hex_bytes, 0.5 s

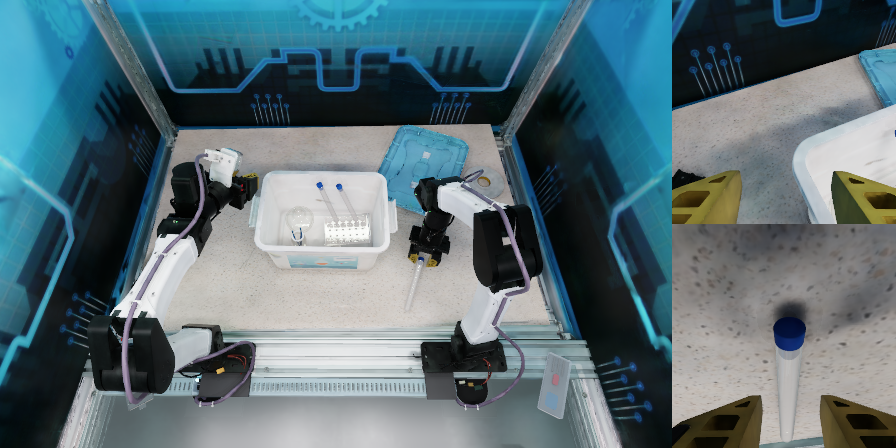R 228 915 407, -10 95 -30, 95 -1 -33, 26. L -223 708 545, 39 36 85, 91 0 -42, 43. Camera 959, 0 87 50, 100 0 0

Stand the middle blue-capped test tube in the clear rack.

8578439097A7703842B8E8008008008008008008AB
